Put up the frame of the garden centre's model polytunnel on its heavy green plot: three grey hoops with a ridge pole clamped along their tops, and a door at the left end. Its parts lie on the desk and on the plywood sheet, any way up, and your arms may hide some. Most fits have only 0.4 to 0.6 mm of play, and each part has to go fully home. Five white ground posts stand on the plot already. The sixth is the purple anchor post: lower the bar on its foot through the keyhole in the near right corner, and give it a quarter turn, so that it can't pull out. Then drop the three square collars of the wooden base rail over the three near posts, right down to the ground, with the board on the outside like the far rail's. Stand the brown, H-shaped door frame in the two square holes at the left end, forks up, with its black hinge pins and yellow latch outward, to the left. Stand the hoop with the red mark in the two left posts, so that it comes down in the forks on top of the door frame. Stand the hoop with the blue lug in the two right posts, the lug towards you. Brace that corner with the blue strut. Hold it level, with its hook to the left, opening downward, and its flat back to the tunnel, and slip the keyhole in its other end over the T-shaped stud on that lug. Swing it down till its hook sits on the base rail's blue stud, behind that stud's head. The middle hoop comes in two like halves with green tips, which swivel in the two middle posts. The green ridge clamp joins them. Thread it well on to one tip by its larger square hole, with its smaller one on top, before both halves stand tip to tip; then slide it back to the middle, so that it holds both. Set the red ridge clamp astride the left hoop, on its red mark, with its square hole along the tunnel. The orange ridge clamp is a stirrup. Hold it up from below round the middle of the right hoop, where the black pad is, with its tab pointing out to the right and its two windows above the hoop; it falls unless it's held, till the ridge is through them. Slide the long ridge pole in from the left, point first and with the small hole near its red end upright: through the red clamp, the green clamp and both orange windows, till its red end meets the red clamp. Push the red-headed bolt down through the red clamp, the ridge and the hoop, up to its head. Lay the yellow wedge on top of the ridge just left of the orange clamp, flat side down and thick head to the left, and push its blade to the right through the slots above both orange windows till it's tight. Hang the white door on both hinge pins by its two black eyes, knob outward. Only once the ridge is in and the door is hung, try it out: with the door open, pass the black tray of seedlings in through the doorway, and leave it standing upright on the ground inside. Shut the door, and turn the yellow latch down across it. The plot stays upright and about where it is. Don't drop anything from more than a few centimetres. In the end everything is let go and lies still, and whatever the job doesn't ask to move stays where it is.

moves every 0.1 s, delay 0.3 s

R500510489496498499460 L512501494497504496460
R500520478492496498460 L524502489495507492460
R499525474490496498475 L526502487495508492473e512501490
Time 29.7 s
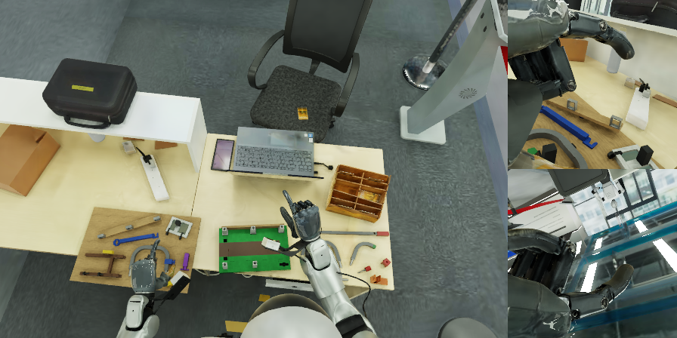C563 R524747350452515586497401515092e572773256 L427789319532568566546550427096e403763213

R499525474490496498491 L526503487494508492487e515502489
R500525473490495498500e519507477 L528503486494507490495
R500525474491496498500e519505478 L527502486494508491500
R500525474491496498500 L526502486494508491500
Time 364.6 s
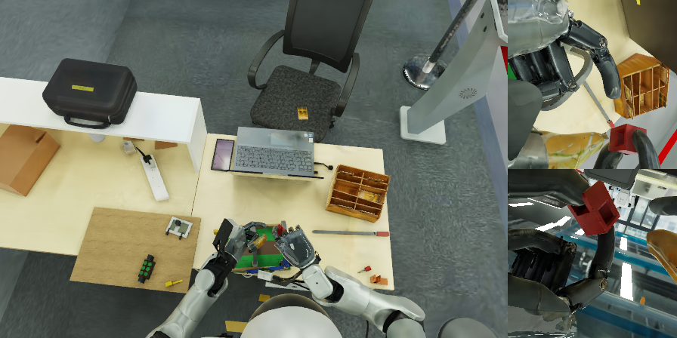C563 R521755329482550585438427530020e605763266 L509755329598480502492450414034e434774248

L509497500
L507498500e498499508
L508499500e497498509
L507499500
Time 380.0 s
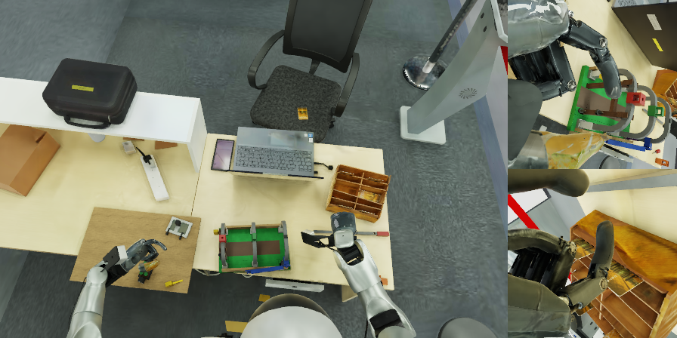C563 R581809346534594504494498600026e598768261 L427770315595499469469483406035e386756242

R506511503499503500500
R505507503
R505505503500502499500
R504504503
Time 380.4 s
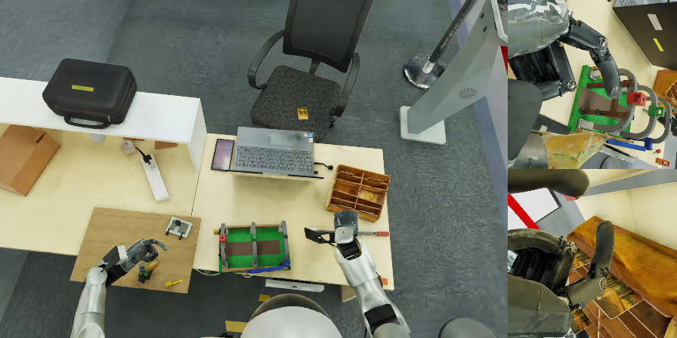C563 R585814349536593500500499600026e594768264 L427770315595499469469483406035e388758241

R503503503
R504503503500501500500 Le505504499
R504503503 Le506505499
R503503503500501499500
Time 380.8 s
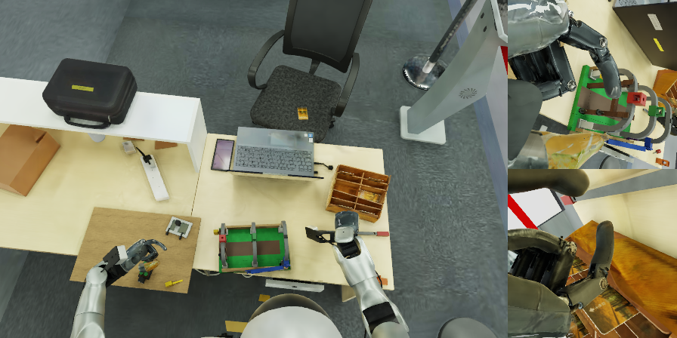C563 R587817349537593499503500600026e593767265 L427770315595499469469483406035e388758241

R502501503
R501499502
R500499502
hold
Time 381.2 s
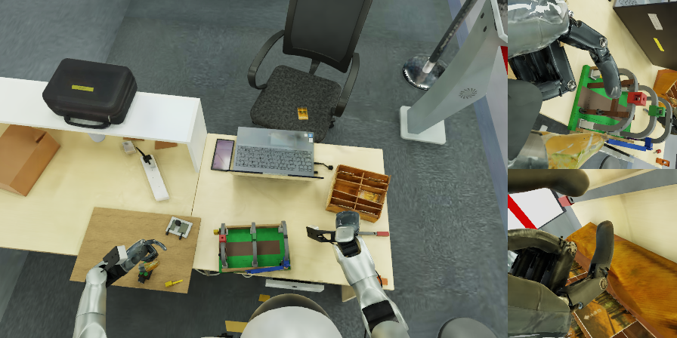C563 R588819350538593498504501600026e593767266 L427770314595499469469483406035e390759241

hold
R501498501
R501498501
hold
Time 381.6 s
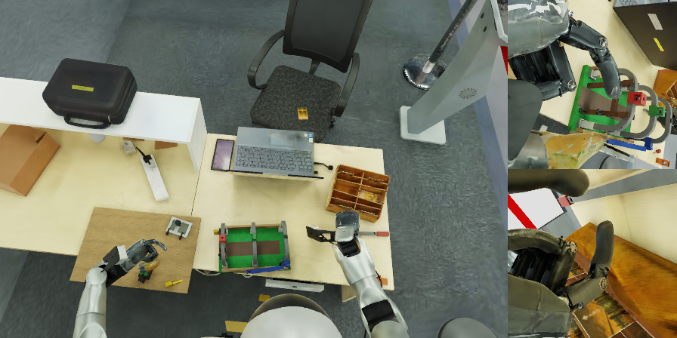C563 R588819350538593498504501600026e593767266 L427770314595499469469483406035e390759241

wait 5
R501502500
R502505500
R502507499
R502505499
R502505499
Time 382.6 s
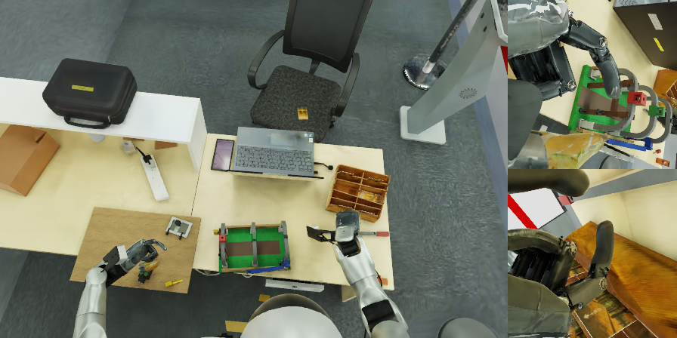C563 R588819350538593498504500600026e593767266 L427770314595499469469483406035e390759241

R502506499
R502507499
R502505499
R502505500
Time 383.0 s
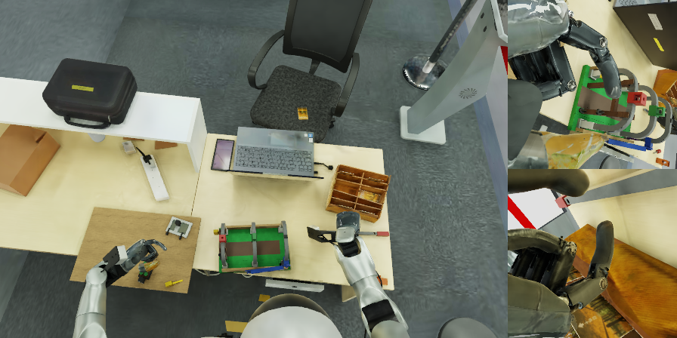C563 R589821350538593499504500600026e593767266 L427770314595499469469483406035e390759241

R502506500
R502506499
R500504499
R501505500
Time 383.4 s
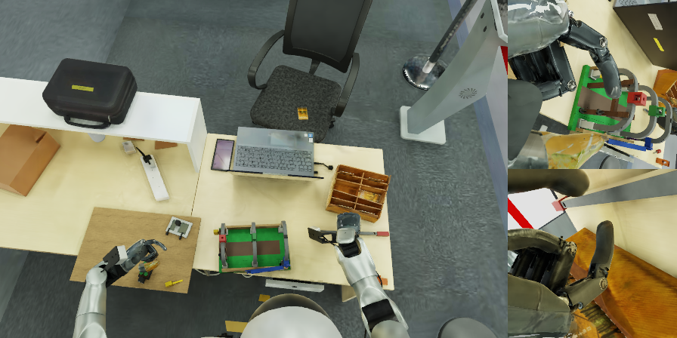C563 R590823350538592498504500600026e593767266 L427770314595499469469483406035e390759241

R501507500
R502507500
R500504500
hold
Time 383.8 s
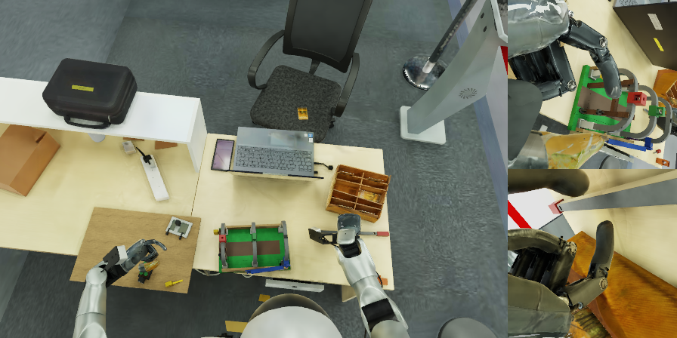C563 R591825350538592498504500600026e593767266 L427770314595499469469483406035e390759241

Re504498501
Re504498501
R502500500
hold
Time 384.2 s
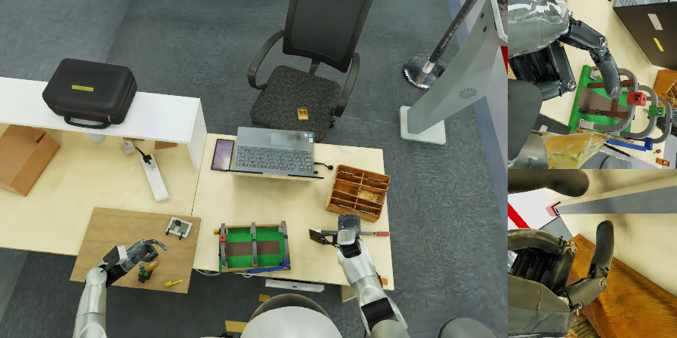C563 R591826349538593498504500600026e593766267 L427770314595499469469483406035e390759241

R500501500500500500477
R500501500500500501477
hold
hold
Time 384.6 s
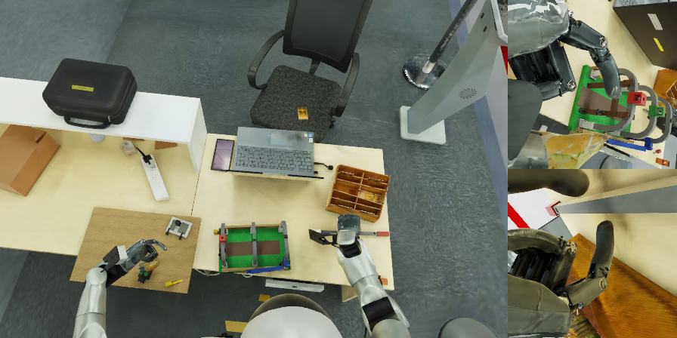C563 R592826350538592498504500600017e594766267 L427770314595499469469483406035e390759241

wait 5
R499478499
R499456499
R501468502
R501491501
hold
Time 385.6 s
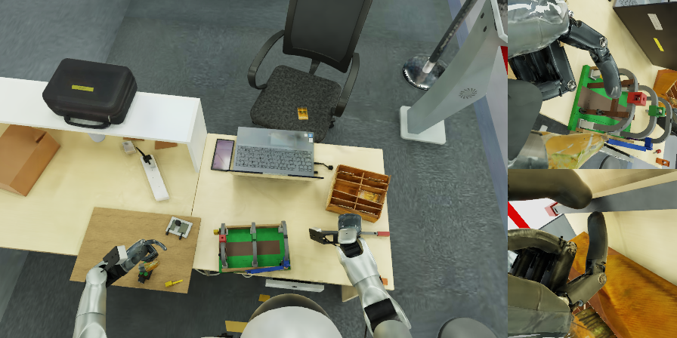C563 R591821349537593497504501600007e595766266 L427770314595499469469483406035e390759241

hold
hold
R502486494501498503497 L508499499502497504491
R502472489501497507497 L516498498504494508491
R505467487501496509497 L519498495505493509500
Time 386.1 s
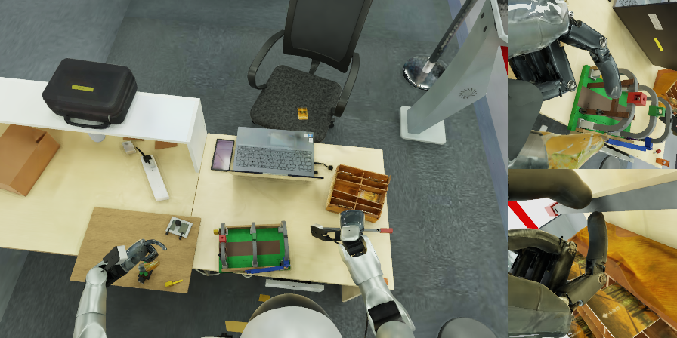C563 R591815350537593498504500600007e598766265 L427770314595499469469483406035e390759241

R503479492501497505497 L512500495503496505500
R504479492501498505497e503504490 L512500495502496505500
R502472488500497508497e504504489 L516499497504494508500
R502466488501497509497 L519498495505494509500e514507481
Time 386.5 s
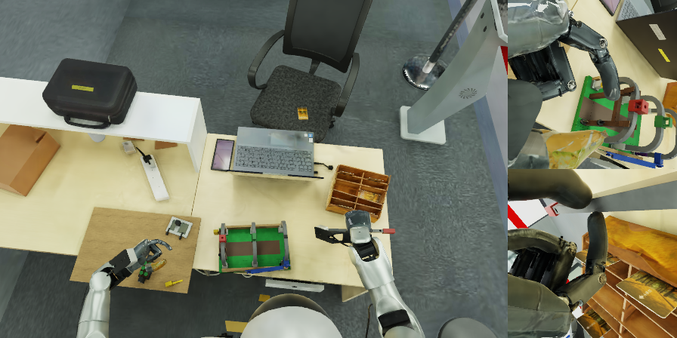C563 R592806346528596501499500600007e604767260 L433769314596511476478486404031e391761235

R503478493500498505497 L512500496502496505500e511506487
R503479492500498505497 L513499496502496504500
R502471489501496508497 L516499497504494508500
R504465489502496509497 L519498495505493509500
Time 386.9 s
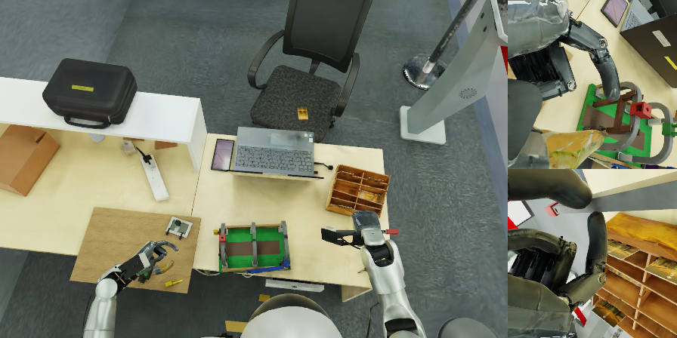C563 R592795341518598501495499600007e607767257 L439769313596523484487489402031e395762230

R504479493501498505497 L512499496503496505500
R500479492500498507497 L514498496503496505500
R496472488498496511497 L519498497504493509500
R498469490500496511497e509494503 L520497495504493508500
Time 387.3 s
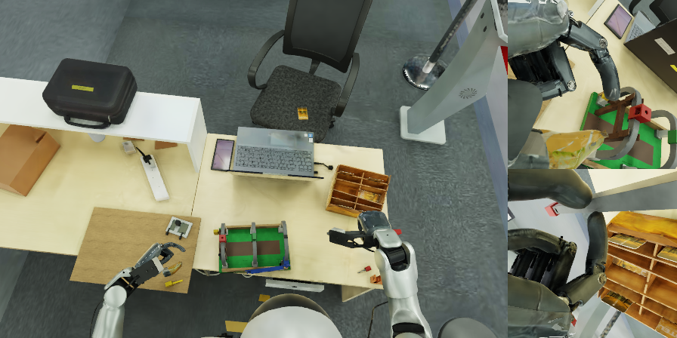C563 R593784337507600503490498600007e610766256 L445768313594534493495494400031e399764225

R494469490500495512497e508494504 L521497494505493509500
R494468489499495512497 L525497494506492511500
R495475493500497510497 L520497495504494507500
R497476493499497510497 L519497496504493507500
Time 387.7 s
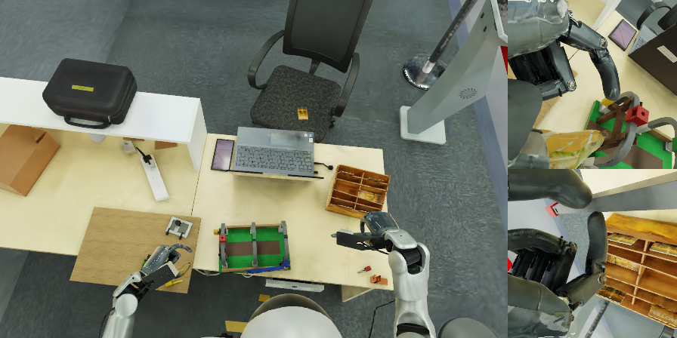C563 R591773332491600500484499599007e612764256 L452767312589546505505500400031e404766220

R492471489498495513497 L522497496506491511500
R496477493499497509497 L519496495504494507500
R494481494499498509497e534475492 L523503499503495505500
R489479492498497512497e543468488 L530511503504495507500
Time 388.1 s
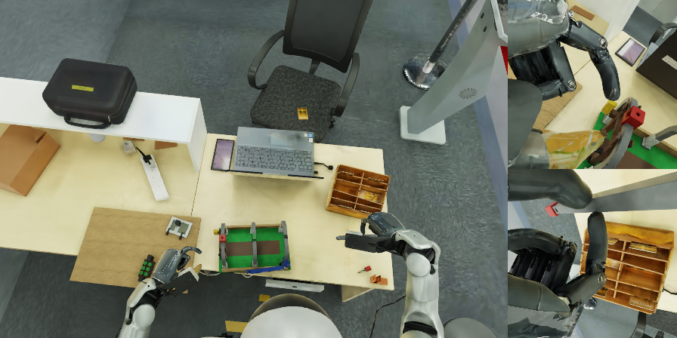C563 R587762328473596496477498597007e617761257 L460767311579559518516509402031e411768216

R496485492497498507497 L527508503503496504500
R489483492498496511497 L512502502
R482479490498495516497 L503499500
R479477490498496517497e510490496
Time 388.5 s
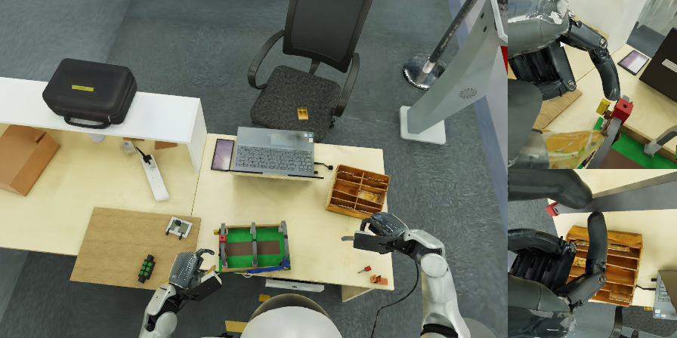C563 R583754324457590492473496596007e628753255 L470769311570566527522517404031e420769214

R479479490497496517497e512488495
R477483490497496516497 Le495500502
R474486491497496517497 Le495500502
R470490492496496518497e498504498
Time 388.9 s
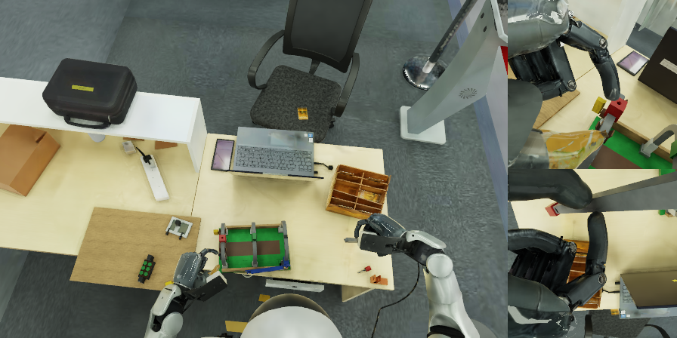C563 R575745320438577485468493595007e631750254 L472769311570566528523517404031e422770214

R469492493496497518497e499503498
R469494492496497517497
R467494491496497518497
R464498493496497518497e486514500
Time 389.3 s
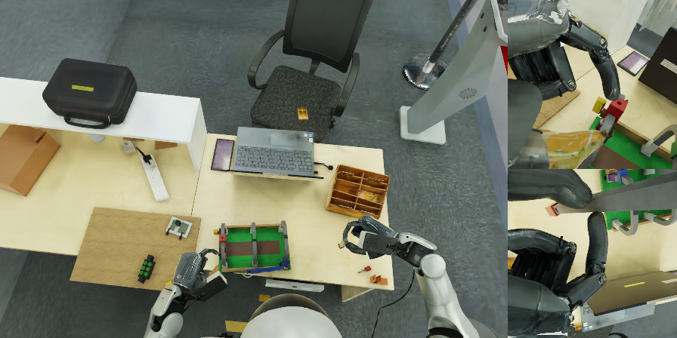C563 R564739316421557478466489593007e630751253 L472769311570566529523517404031e421770214

R463502495496498517497e485514500
R475504496498499511497
R475503496498499511497
R469504497497499514497
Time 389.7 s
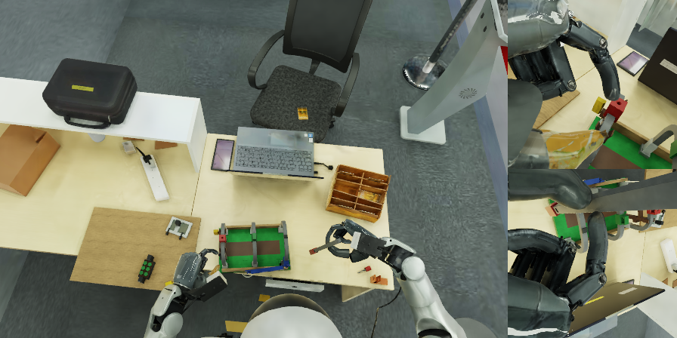C563 R550737314410534472466485593007e625756253 L472769311570566529523517404031e421770214

R472505497496498512497
R473507498496499511497e480513500
R469508500497500512497e475515499
R469509498497499511497
